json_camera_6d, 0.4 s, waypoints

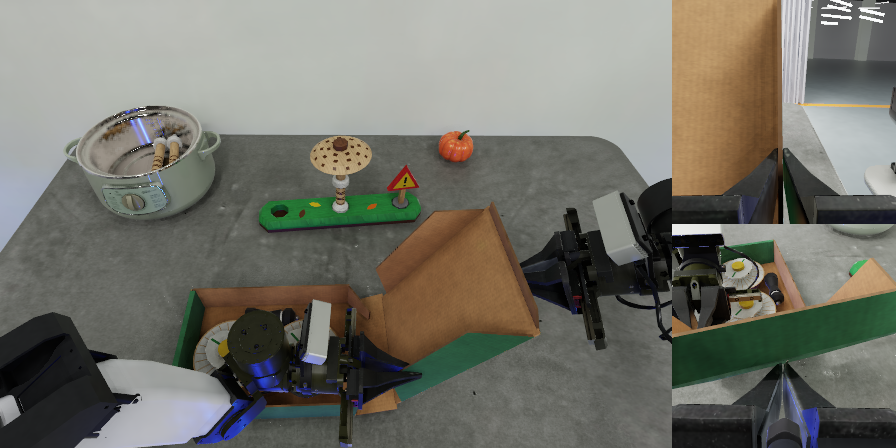R 199 65 446, -83 19 53, 25 -72 65, 0. L 92 181 463, 100 3 -7, -7 72 -69, 2. Camera 605, 0 -65 -76
{"right": {"position": [0.199, 0.065, 0.446], "rotation": [-0.505, -0.666, -0.549, 0.247, -0.721, 0.647], "gripper": 0.000}, "left": {"position": [0.092, 0.181, 0.463], "rotation": [-0.031, -0.688, -0.725, -0.065, 0.725, -0.686], "gripper": 0.002}}

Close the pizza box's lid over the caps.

{"right": {"position": [0.196, 0.060, 0.443], "rotation": [-0.489, -0.662, -0.569, 0.247, -0.730, 0.637], "gripper": 0.000}, "left": {"position": [0.093, 0.180, 0.458], "rotation": [-0.045, -0.680, -0.731, -0.080, 0.732, -0.676], "gripper": 0.000}}
